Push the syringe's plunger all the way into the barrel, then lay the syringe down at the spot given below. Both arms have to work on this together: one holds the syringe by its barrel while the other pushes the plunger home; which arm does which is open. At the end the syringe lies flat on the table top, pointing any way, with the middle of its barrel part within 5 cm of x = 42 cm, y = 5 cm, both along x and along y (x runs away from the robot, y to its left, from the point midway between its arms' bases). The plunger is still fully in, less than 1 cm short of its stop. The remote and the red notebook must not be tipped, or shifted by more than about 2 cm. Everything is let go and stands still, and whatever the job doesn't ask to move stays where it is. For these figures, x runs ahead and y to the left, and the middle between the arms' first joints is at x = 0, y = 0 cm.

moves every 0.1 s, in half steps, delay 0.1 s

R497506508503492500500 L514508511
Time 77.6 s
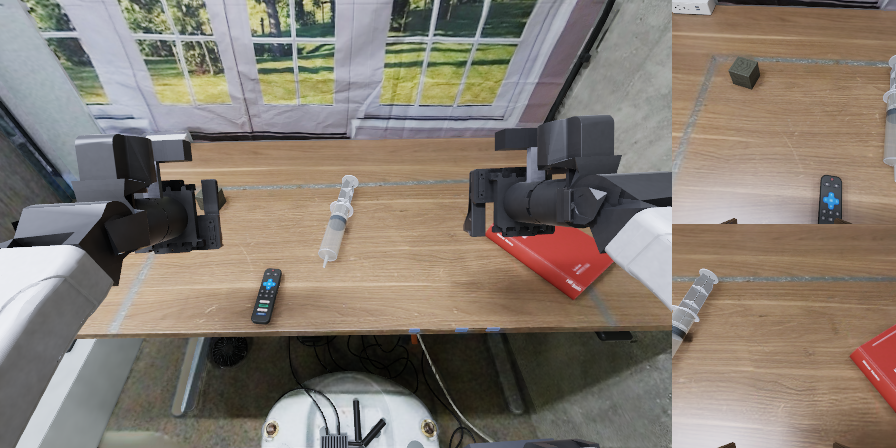C546 R562601347494567574600502506073 L438598341493563577600501508074

R494514513504486501500 L530518524
R492524517504476501500 L548532536497502500500
R490542513500468500500 L559550542493502499500
R487556507496464499500 L556556539490500500500
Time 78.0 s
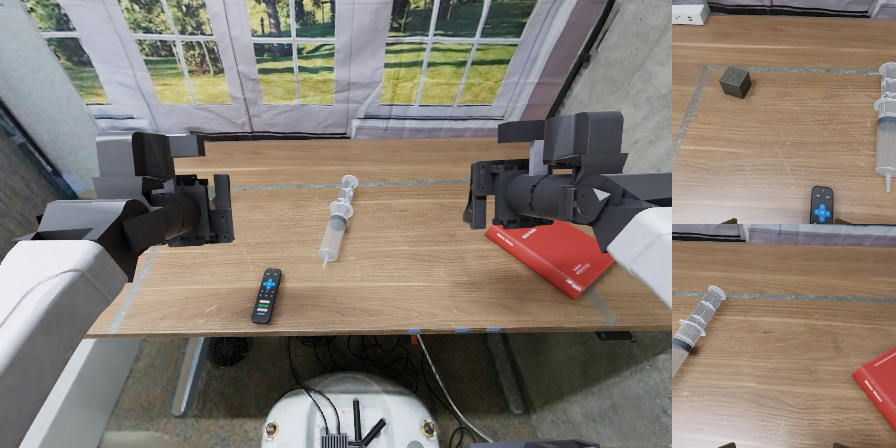C546 R562598351490560579599502511073 L444599345495561579600501506074

R482562506496462499488 L554556538490500500500
R481564508497460500488 L555556541492500501500
R482566506494460501500 L553550539493500502500
R481566505494460501494 L555548541493502502500
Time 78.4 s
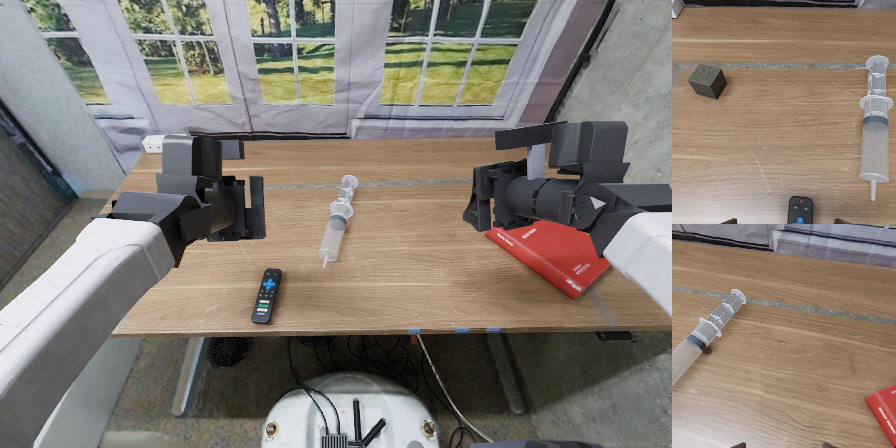C546 R561600354477556580596501527060 L454606353498563578600501503074

R481562505496460502489 L556542545494502501500
R482560504495460503500 L555538546
R482560504496460505492 L558540546494504501500
R481560505498458506490 L558544546494504501500
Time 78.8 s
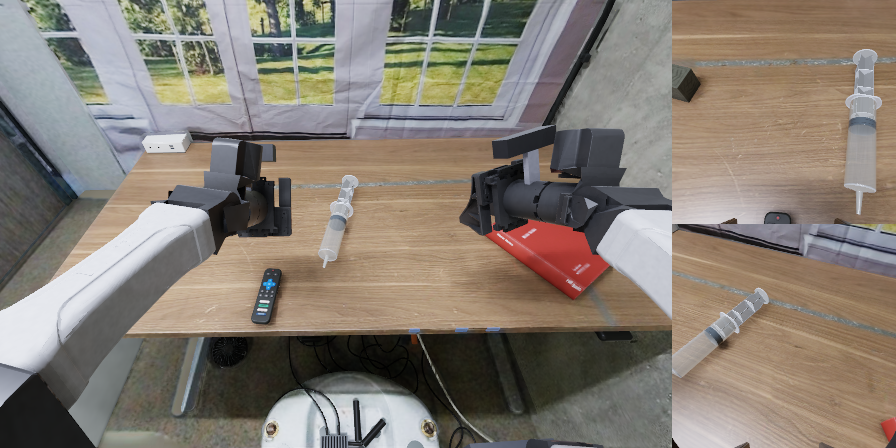C546 R559604357464553577590500543047 L463613360500565576600501500074

R480558502498460506500 L556542545496506502500
R480560502496460505492 L559544544494506501500
R480558502498460506489 L561546546494508501500
R482552504499460507500 L558544546494508501500
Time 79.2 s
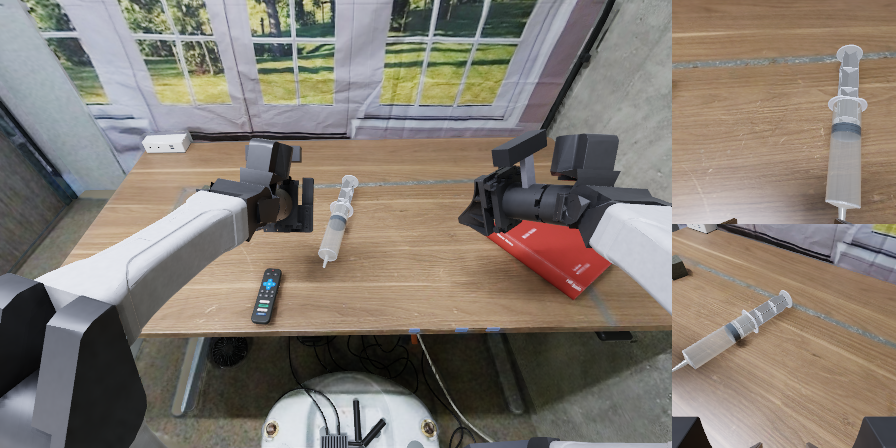C546 R558608359450550571582500558031 L472619368503566575600501495074

R484544508502460507491 L559548544493510502500
R484538510504460508488 L562550547493512502500
R484530513507462508500 L562550544493512502500
R484526513507462508491 L560552540492514501500
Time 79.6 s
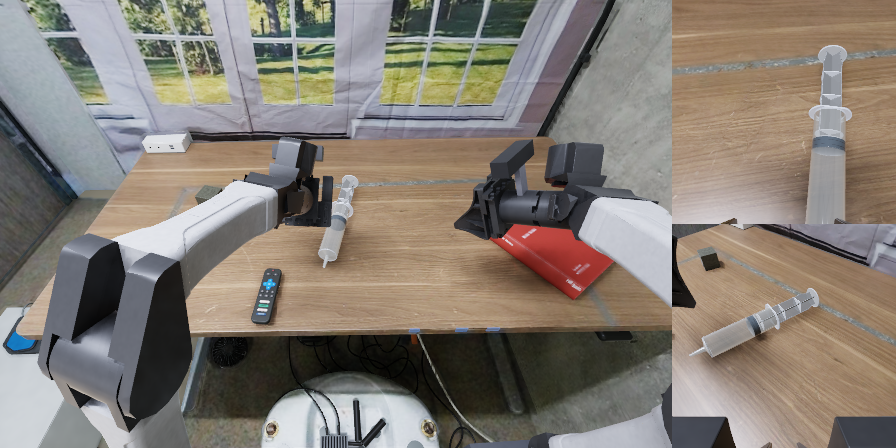C546 R556613361437548561570502571020 L481625376506568573600501491074

R486524512505466509487 L554548535492514501500
R487522513507470508500 L548544530492514501500
R490520510505474507500 L541542519492514501500
R491518508503478505500 L536540513492514504500
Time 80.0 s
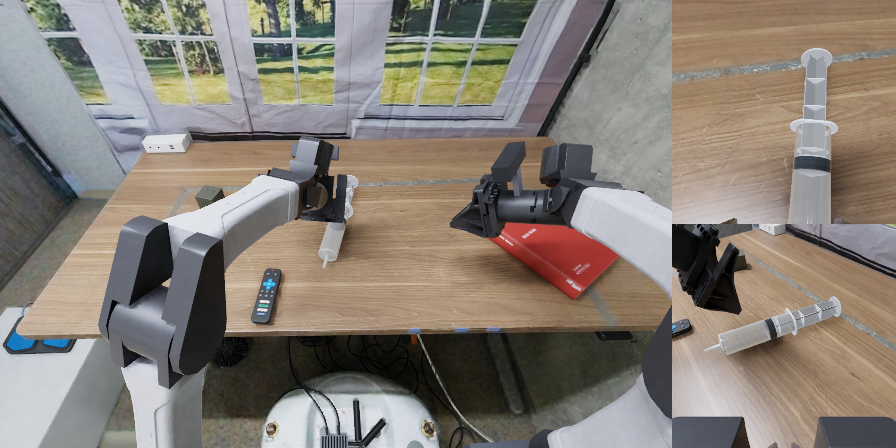C546 R555616363427544552559502581010 L488629384509569572599500487074

R494518508503482505491 L531540509492514504500
R497520508502486507491 L528538507492514504500
R498522506501488506500 L522538505492512504500
R496522505498490506500 L520536503492512504500
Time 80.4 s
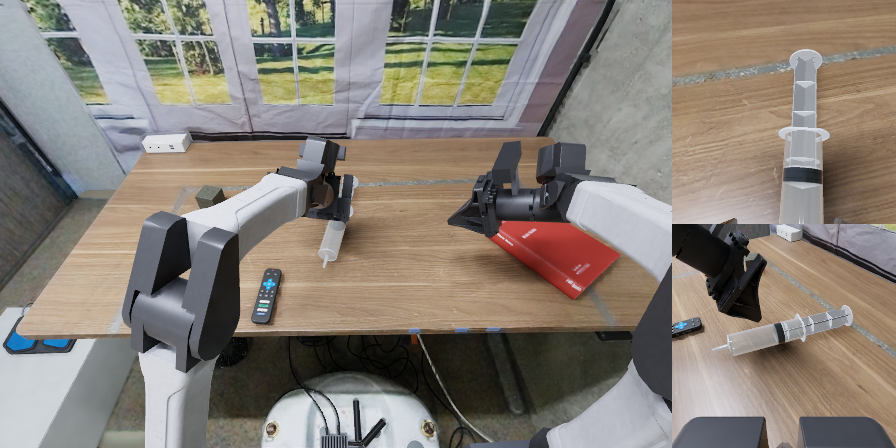C546 R554616365422542547552500585000 L491632387511569571599500484074

R496522505498490506500 L520536503492510504500
R496520505496490505500 L520536503492510504500
R498520503496492505500 L520536501492510504500
R500518503498494503500 L517534495492510504500
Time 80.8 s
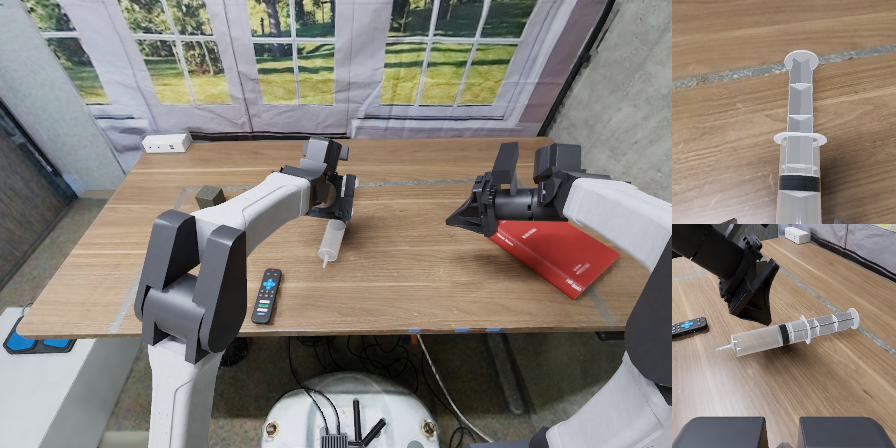C546 R553617365420540544549501587000 L492633389512570571598501482074

R500518500 L515530491493508502500
R502518501 L513528490493508502500
R502518501 L512528492493508502500
R501516498 L512528492493506502500
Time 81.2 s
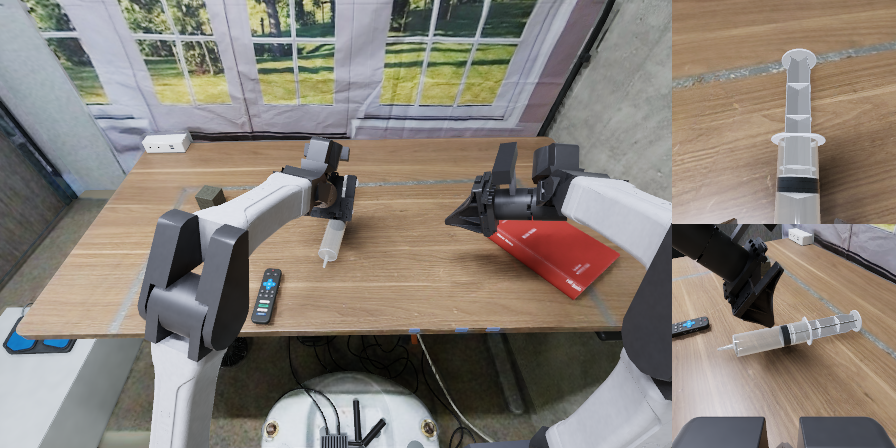C546 R553618366419540543547501588000 L492634389513570570598500481074

R501510498 L511526493493506502500
L508518493496504502500
L504506498
hold
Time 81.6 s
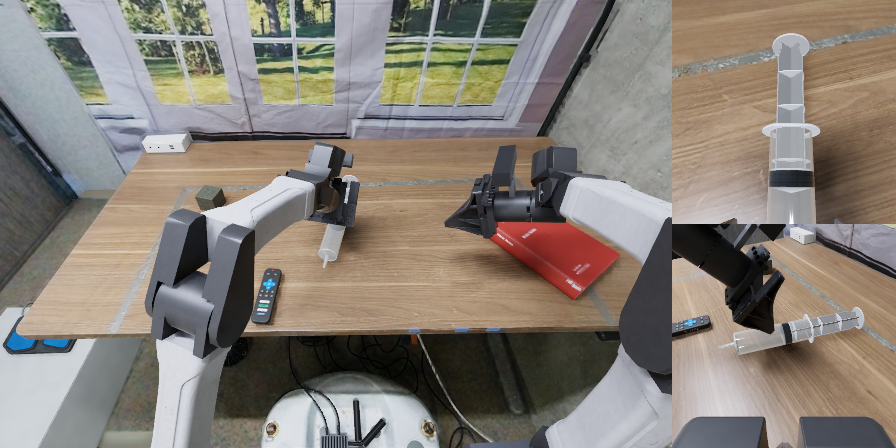C546 R553619366418540542547502588000 L494638388514572567598501478074

L499496502
L499496502
L499496502
L499496502
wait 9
L506510512
L511524524
L517536534
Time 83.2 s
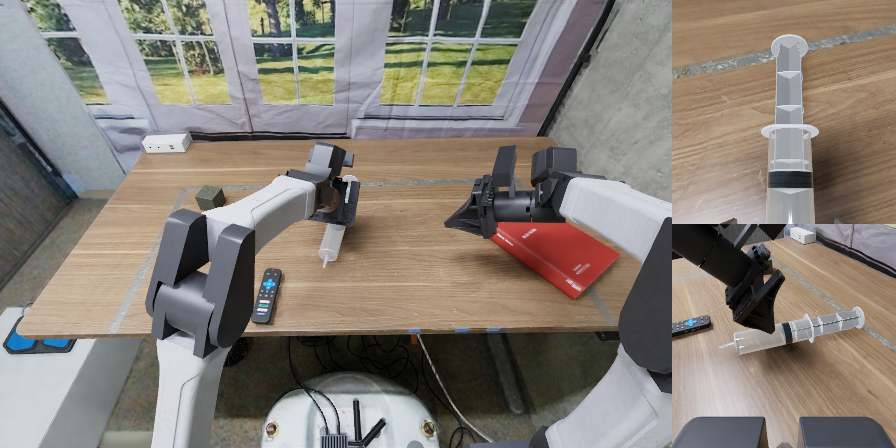C546 R553619366418540542547502588000 L494637389515572568598501478074

L515552530
L513554523493502502500
L511544519
L508532516
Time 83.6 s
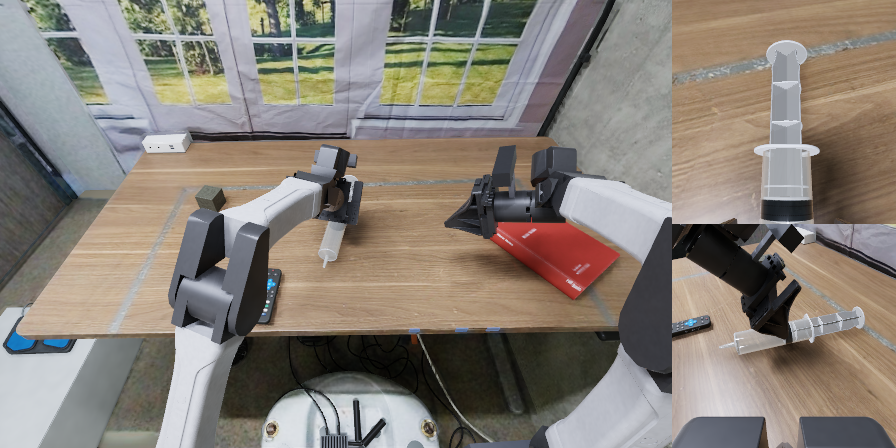C546 R553619366418540542547502588000 L496642394515572568598501478074

L504526511
L504528508
L502532507
L502534504
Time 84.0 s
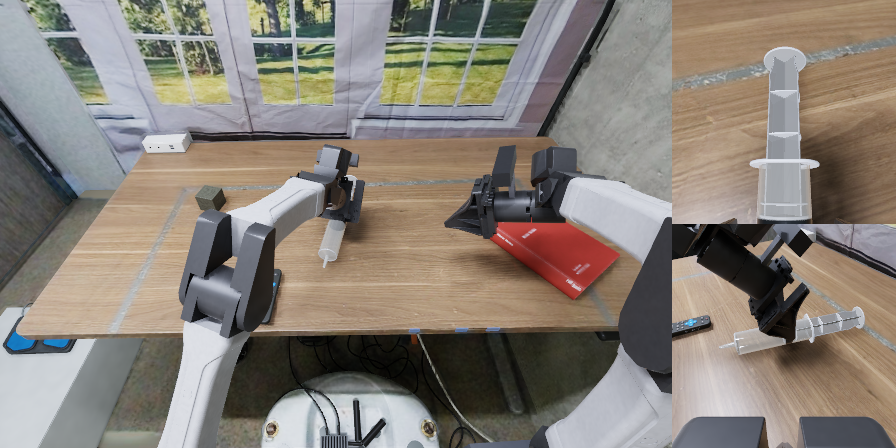C546 R553619366418540542547502588000 L498644397515571569598500478074

L502534504
L502532504
L499528502
L498524499
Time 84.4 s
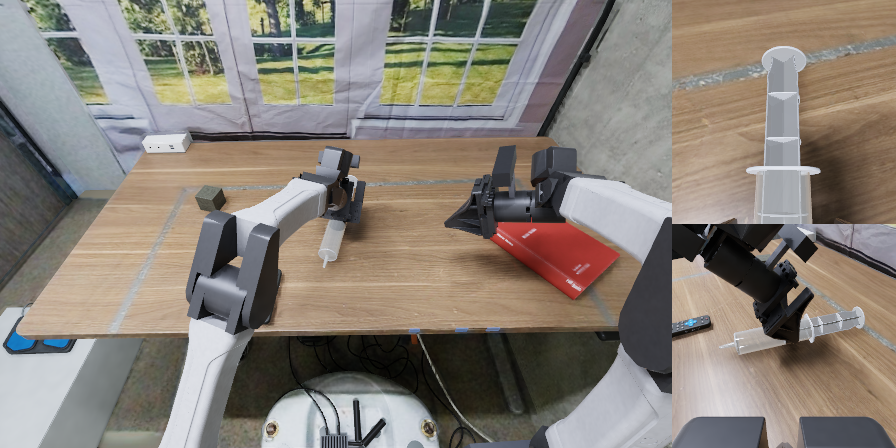C546 R553619366418540542547502588000 L498646399515571569598501478074

L498522496
L498522496
L497524495
L498524496
L498520496
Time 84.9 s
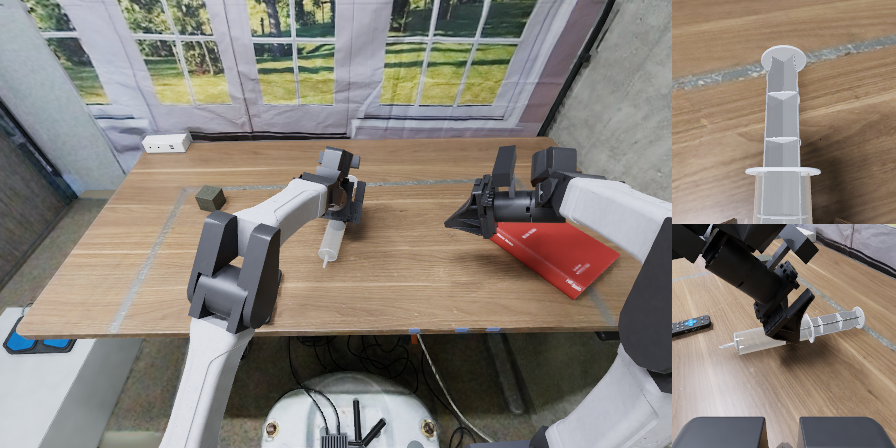C546 R553619366418540542547502588000 L498646399515571568598501478074

L497514498
L497504500
L499496502
hold
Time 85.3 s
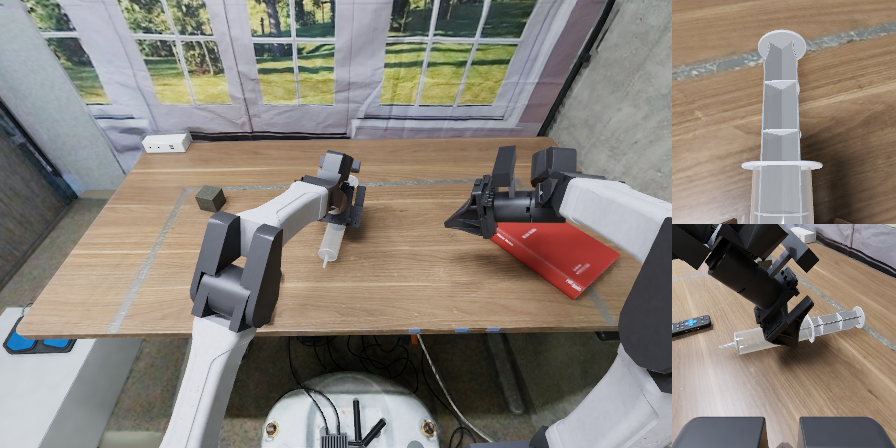C546 R553619366418540542547502588000 L498649398515573567597501477074

hold
L499496502
L499496502
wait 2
L502498501503500500460
L500498500503500500460
L500498500500500500460
L498502496500498500460
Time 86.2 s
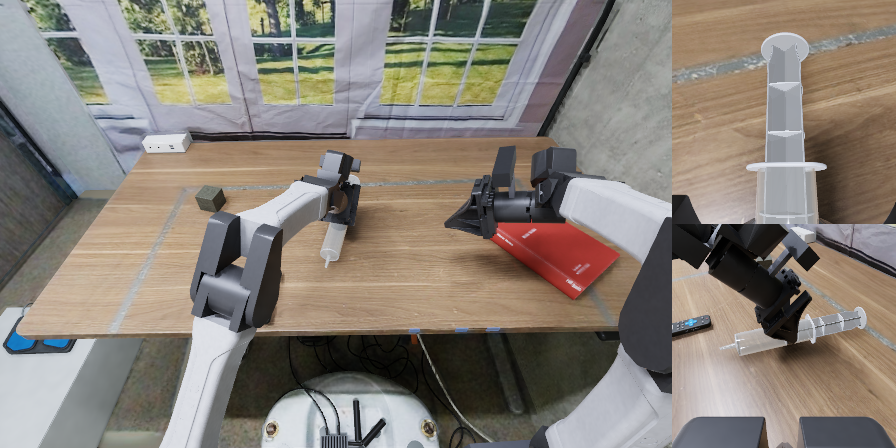C546 R553620366418540542547502588000 L499649398515572567597501477044

L498500499500498500460
L497500498500498500460
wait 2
R499502504 L500480497
R501504508 L498458496
R500508516 L501436493500512500490
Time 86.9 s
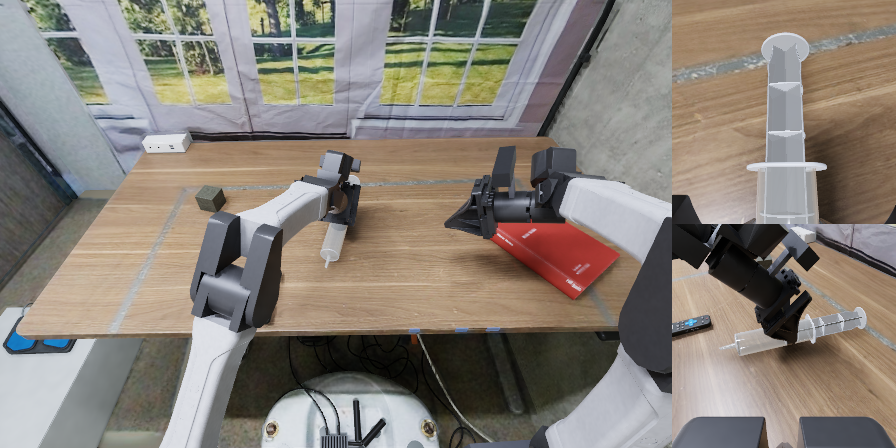C546 R553620366418540542547503588000 L498649398515573567597501477044

R503508522503498500500 L503416492503524500490
R502504530 L511410493508538496490
R503496535508496499500 L514404496511546493490
R501486541513494500500 L512406492513552493490
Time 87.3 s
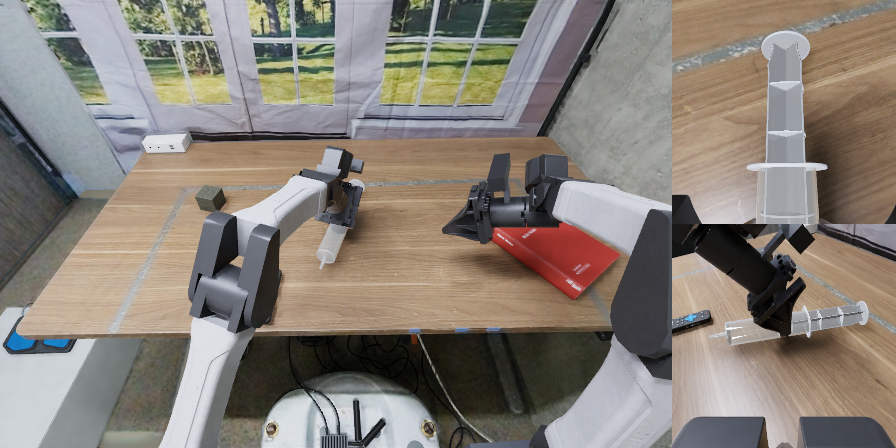C546 R553625366418541540547508588000 L499647394521577560594501467043

R499482543514494498500 L508412486513554493490
R499482540513492500500 L510422475512556494490
R496484538512492502500 L510438462508556496490
R493486538514490501500 L511454447505558497490
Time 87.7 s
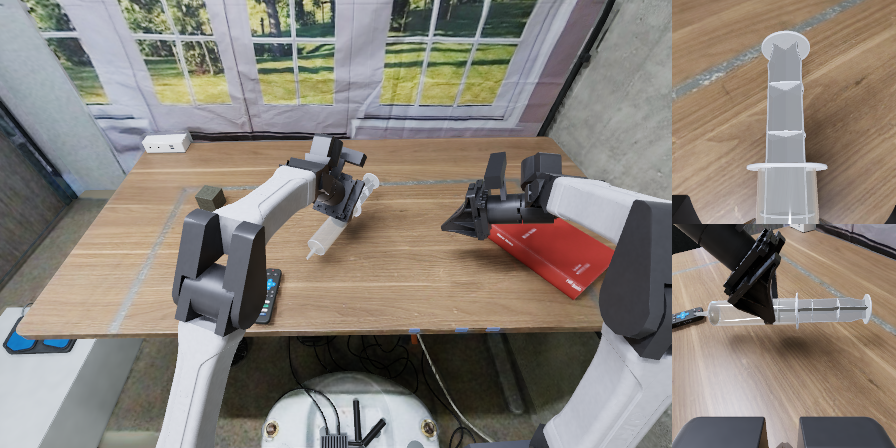C546 R554627370418541539546507589000 L500639392535575557585500447043

R491486537513490503500 L512464440505558497490
R487484536513488503500 L512464427507558495490
R486484537515488504500 L512460420507556495490
R484482533515488504500 L515456417508550493490
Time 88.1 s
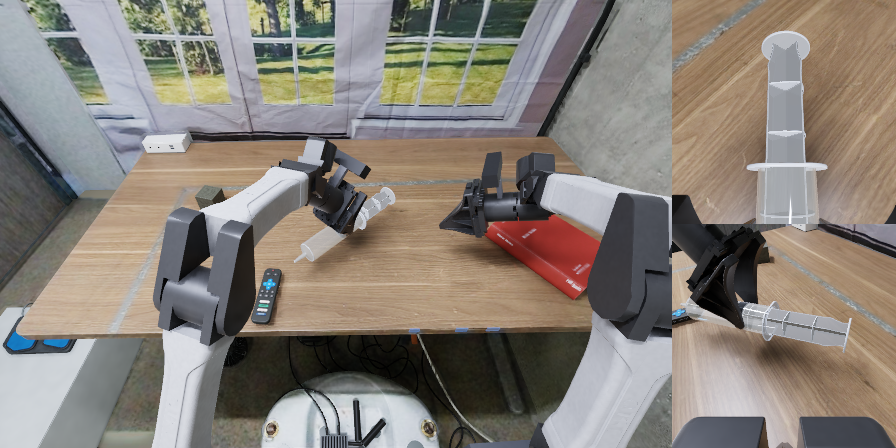C546 R555630374416541537543508590000 L501638381551575542565497424043

R483480528515488504500 L516456426511542493490
R483478522513488503500 L517460434509534495490
R483476522513490503500 L514464447509528495490
R483474522514490501500 L516468464509520495490
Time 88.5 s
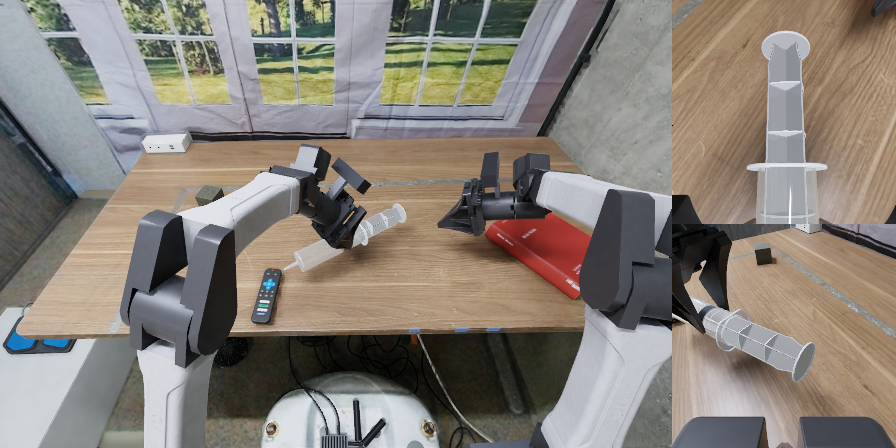C546 R554631376415539535541507591000 L501636370558575532551497414043

R479476519513490503500 L519470466507518495490
R476476517513490503500 L519472469507514495490
R475478516513490503500 L518472468507514495490
R475478516510490503500 L515470471507512495490
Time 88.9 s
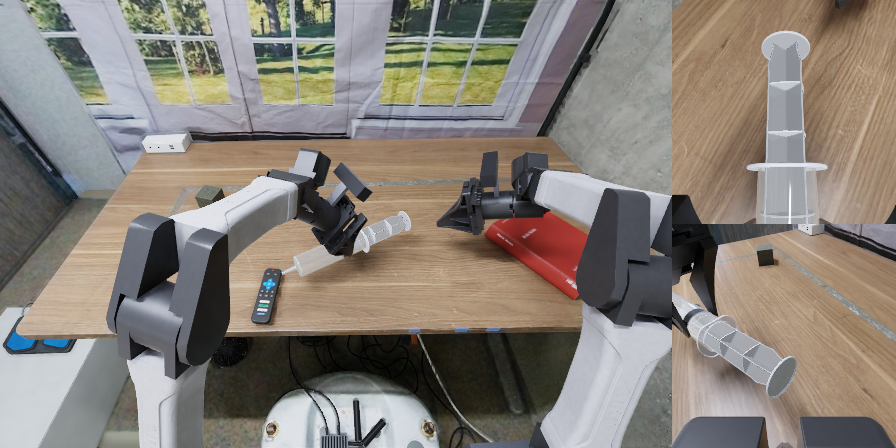C546 R554631377414539534540507592000 L501636365561574529546497411043

R478478515510490503500 L517468475507510495490
R479478517512492502500 L516468477507510495490
R476476514513492503500 L515470481507508495490
R472476513513490503500 L514472488507508495490
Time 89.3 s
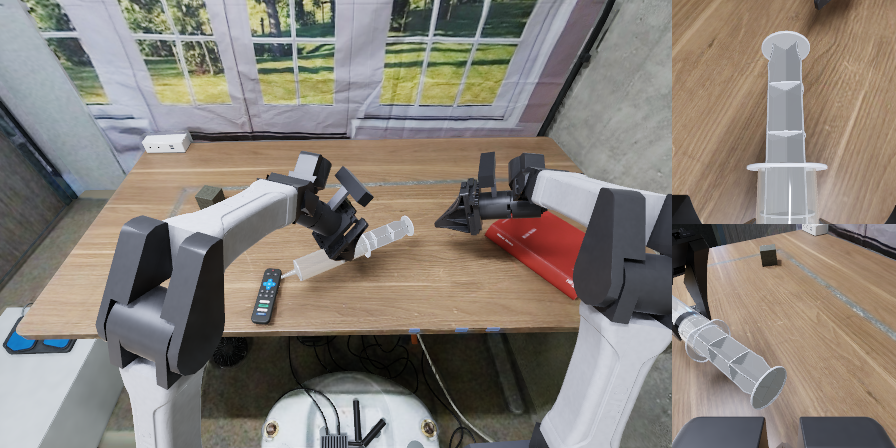C546 R553631377414538533538507592000 L502636362562574527543497410043

R474476510510490503500 L513474493507506495490
R479478511510492503500 L513474493507506495490
R482478514510494503500 L512474492505506497490
R483478515512494502500 L512474492505506497490
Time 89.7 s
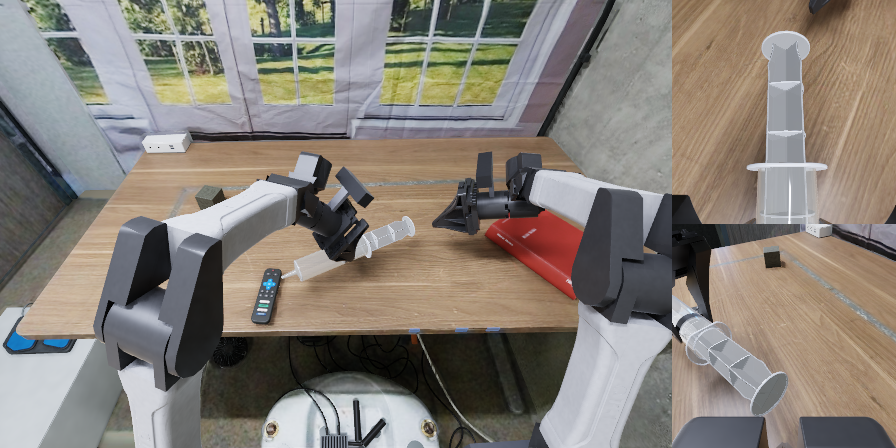C546 R552631377413538532537506593000 L502635361562574527543497410043

R484478513510494503500 L511476493505506497490
R483478512509494502500 L507484495
R486480512509494502500 L502494497
R491484508507496501500
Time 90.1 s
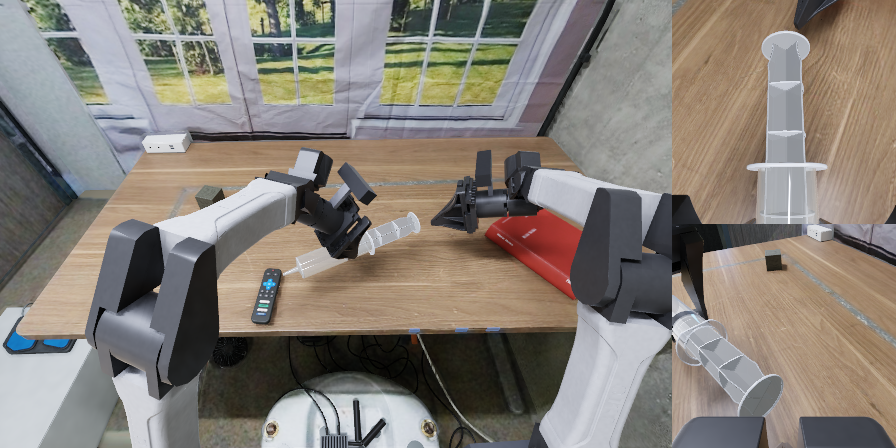C546 R550630378412536531535505593000 L504632361564572527540499408043

R496494505 L498504499
R500500503 L498504499
hold
hold
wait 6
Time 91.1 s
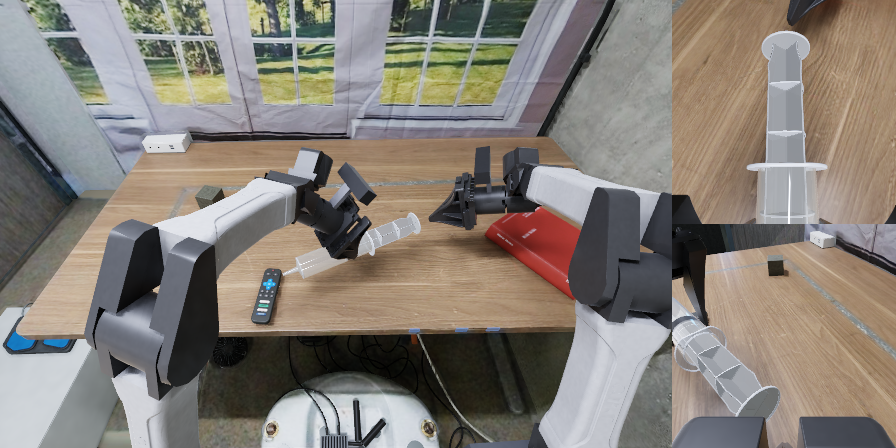C546 R549629379412535531534503594000 L504632360564572527540499408043

hold
R485498496
R469498494
R452502480
R444506461489502501500
R448498453487506500500
